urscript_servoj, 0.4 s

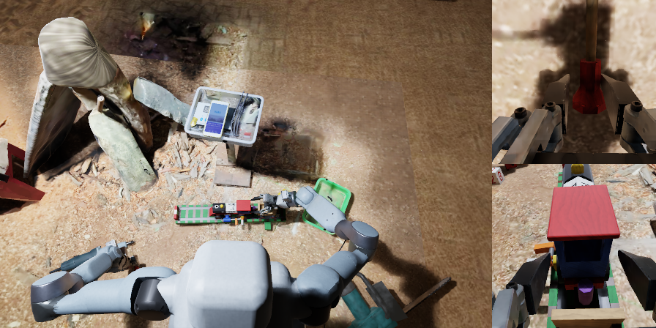R joints -20 48 -54 66 38 19 -49, 401 -46 156, -4 86 -51, 100 3 -3, 63. L joints 86 -15 10 -79 -111 26 -12, 102 552 20, -7 -2 -100, 48 -88 -2, 28. Camera 25 -30 1568, 40 1 -92, 3 -100 0
servoj([-0.3433, 0.8411, -0.9507, 1.1503, 0.6566, 0.3374, -0.8473]) # right
rq_move(98) # right
servoj([1.5079, -0.2555, 0.1662, -1.3708, -1.9337, 0.4513, -0.2103]) # left
rq_move(185) # left

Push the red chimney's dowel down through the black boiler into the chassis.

rq_move(97) # right
servoj([1.4853, -0.2943, 0.1717, -1.3355, -1.9028, 0.4638, -0.2041]) # left
rq_move(186) # left
